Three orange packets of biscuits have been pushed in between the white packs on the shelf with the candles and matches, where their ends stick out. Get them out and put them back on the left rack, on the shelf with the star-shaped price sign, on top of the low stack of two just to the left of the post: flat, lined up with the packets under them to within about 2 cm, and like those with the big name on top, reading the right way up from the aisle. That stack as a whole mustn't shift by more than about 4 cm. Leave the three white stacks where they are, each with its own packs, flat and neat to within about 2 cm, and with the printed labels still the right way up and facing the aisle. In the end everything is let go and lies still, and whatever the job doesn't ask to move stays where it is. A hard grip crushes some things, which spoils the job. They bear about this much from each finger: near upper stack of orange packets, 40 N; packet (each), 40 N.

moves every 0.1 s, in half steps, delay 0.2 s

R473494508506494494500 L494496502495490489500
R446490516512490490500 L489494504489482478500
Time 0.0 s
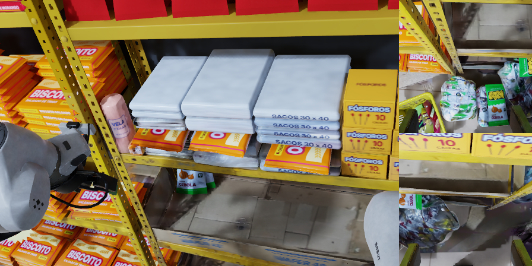C538 R573675385512589544597500475091e522631245 L404672433514587547596499472091e377631285

R429490520515488487495 L483492505486480475495
R434492516515488487495 L485492505484480476495
R437490519515488489493 L487492504485480477494
R434490518515488489500 L487492504486480475500
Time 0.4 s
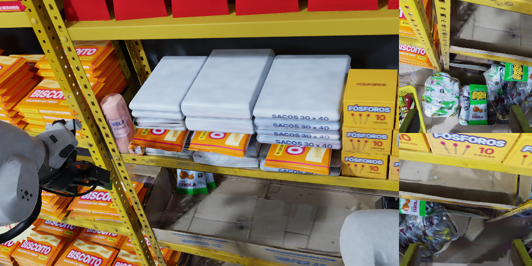C538 R562673389515583553598493483086e523637240 L401670434523588542597481487085e378628287

R435490520515490487500 L487492504486480475500
R435490520515490487500 L486492502486480475500
R435490520514488490495 L485490505485480477495
R434490518514488490495 L487492504485480477495
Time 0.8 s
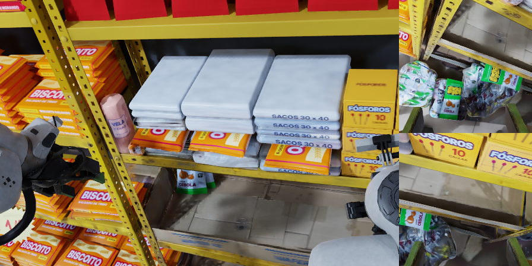C538 R548670393518575563598485490084e525642235 L398669435532587537593463504083e379625290

R434490518515488487494 L487494504483480478494
R434490518515488487500 L487492504481480479500
R437492519515488489500 L485490505479480479495
R435490520514488490500 L485490505479482479500
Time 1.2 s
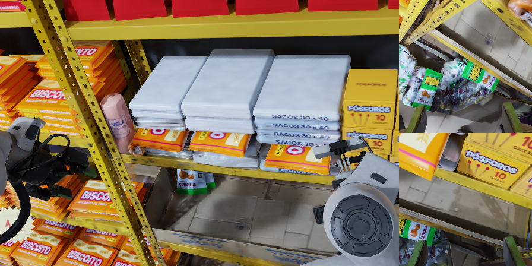C538 R536668396518568571597478497078e527644234 L395668436540585533585452521076e379622294

R436492522513490488495 L487490504479482479500
R437490521513490488495 L487492504478482477500
R435488520515488487494 L485490505479480479495
R435488520515488489500 L485492505479480479495
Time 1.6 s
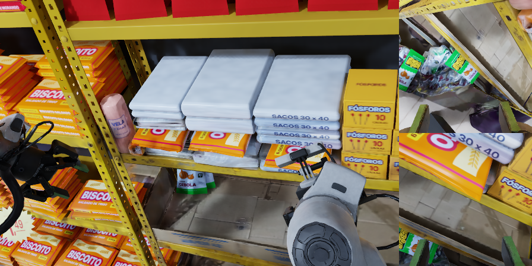C538 R521665401517558580595468504072e528643235 L392666436550583526571444543072e380617300

R435490520515488489500 L487490504479482479495
R437490521515488487500 L487490504477484480500
R438488523515490487495 L485490505476484482495
R438488523513490488495 L487490504474484483500
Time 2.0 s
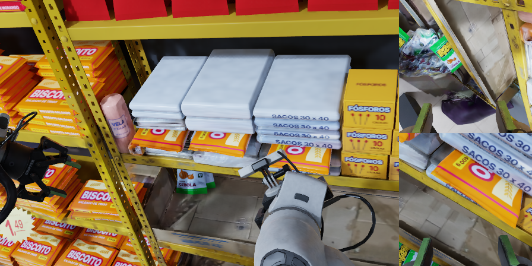C538 R509663404513549586591460508070e525641236 L389664437558579522557442559066e380614305

R436488524513490488494 L487490504474484483495
R436486522515488487500 L485490505472484484500
R436488522515488487500 L485490505472484484500
R437488521515490487500 L485490505474484483500
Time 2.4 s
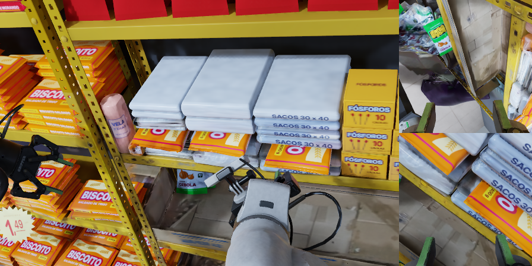C538 R496660408510539592586451512063e518638240 L386663438565575515541449575061e380611313

R438488523513490488500 L485490505474484483495
R437488526513490488500 L487488504474484483495
R439490527511490488495 L485490505473486485494
R437490528511490488495 L485490505471488488500
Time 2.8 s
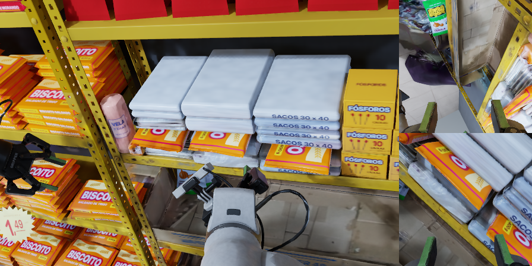C538 R481657412504527596579440513062e506639245 L383661438573568509523463590055e379607322

R438488529511492488495 L485490505469488489495
R439490531509492489500 L485488507469488487500
R439488533509492489500 L485490505469488487500
R439486533507492489500 L485488505469490489500
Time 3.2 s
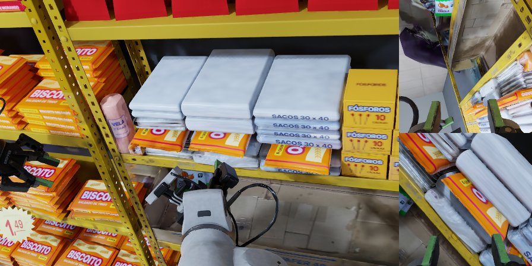C538 R470655417500521598573433514057e497640250 L380659439577563503513479597050e379605330

R445490532505494490500 L487488506474490489495
R454492527505496490500 L489490505476492491495
R463494522504496493500 L490494503481492491500
R481498512 L494496502490496495500
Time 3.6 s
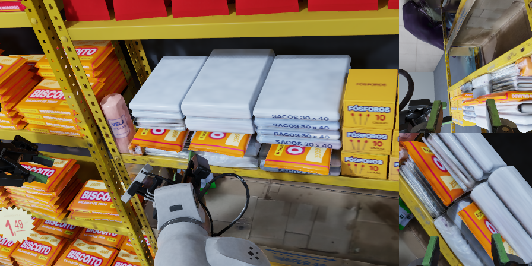C538 R457652424496515599566426514057e488642256 L377658440583556496503502600044e379604340

R484496509501498498500 L494496502493496496500
R484498509503498495500 L496496499491496497500
R481496512 L494496502491498497500
R485496513503500497500 L497496503493498496500
